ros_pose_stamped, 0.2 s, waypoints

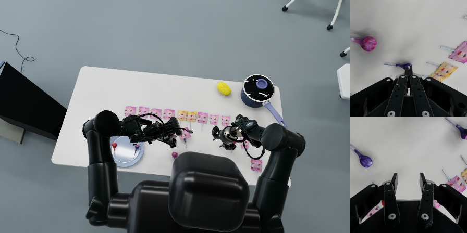R 360 -166 78, 4 19 -98, 65 74 16, 44. L 369 58 79, 23 -30 -92, 90 42 9, 3. Camera -9 32 1268, 38 2 -92, 9 -100 1
right_pose: {position: {x: 0.3598, y: -0.1657, z: 0.0777}, orientation: {x: -0.346, y: -0.933, z: -0.094, w: 0.015}}
right_gripper: {position: 0.0438}
left_pose: {position: {x: 0.3686, y: 0.0581, z: 0.0793}, orientation: {x: 0.533, y: 0.823, z: -0.066, w: 0.183}}
left_gripper: {position: 0.0026}

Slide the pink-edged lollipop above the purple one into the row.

right_pose: {position: {x: 0.3541, y: -0.2156, z: 0.0738}, orientation: {x: -0.212, y: -0.974, z: -0.073, w: -0.035}}
right_gripper: {position: 0.0400}
left_pose: {position: {x: 0.3863, y: 0.1219, z: 0.0750}, orientation: {x: 0.457, y: 0.864, z: -0.057, w: 0.203}}
left_gripper: {position: 0.0000}
